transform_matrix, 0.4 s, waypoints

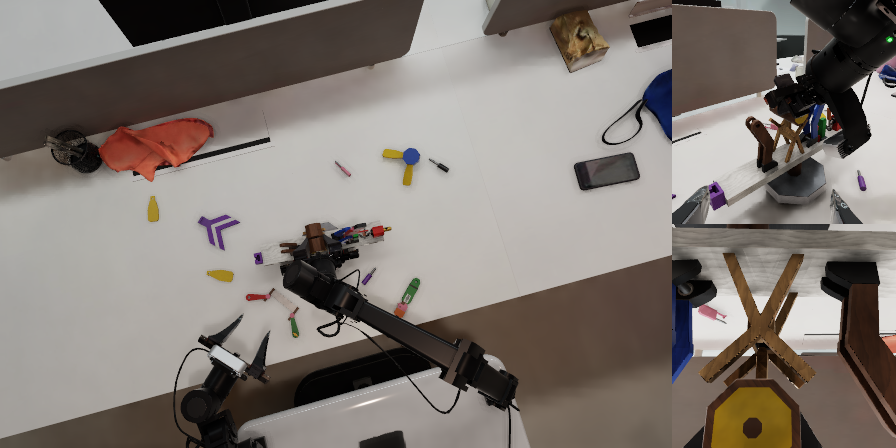R 441 30 168, 71 -4 -70, 5 100 -1, 36. L 287 205 210, 70 -72 -3, -72 -70 1, 64. Camera 277 27 1353, 16 -4 -99, -26 -97 0
right matrix: -0.701 0.050 0.712 0.441 0.031 0.999 -0.039 0.030 -0.713 -0.005 -0.702 0.168; gripper: 0.036
left matrix: 0.028 -0.716 0.698 0.287 -0.018 -0.699 -0.715 0.205 0.999 0.007 -0.033 0.210; gripper: 0.064

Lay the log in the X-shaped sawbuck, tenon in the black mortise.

right matrix: -0.699 0.051 0.713 0.441 0.034 0.999 -0.038 0.031 -0.714 -0.002 -0.700 0.164; gripper: 0.000
left matrix: 0.027 -0.716 0.698 0.287 -0.019 -0.699 -0.715 0.205 0.999 0.006 -0.033 0.210; gripper: 0.066
